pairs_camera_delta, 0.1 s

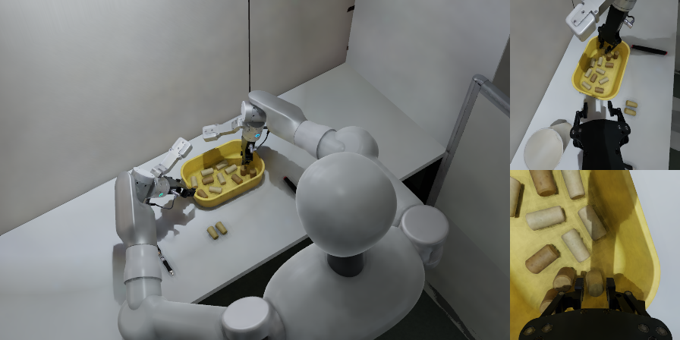R -33 -41 2069, -16 49 86, -11 -87 47, 26. L -206 48 1907, 36 2 93, 83 46 -33, 48. Camera 1695, 0 -59 -81

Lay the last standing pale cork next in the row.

R: position x=+0 y=+1 z=+2 rotation rx=+0.0 ry=-0.3 rz=+0.2 grip=-13 | L: position x=+0 y=+0 z=+0 rotation rx=+0.0 ry=+0.0 rz=-0.1 grip=-1
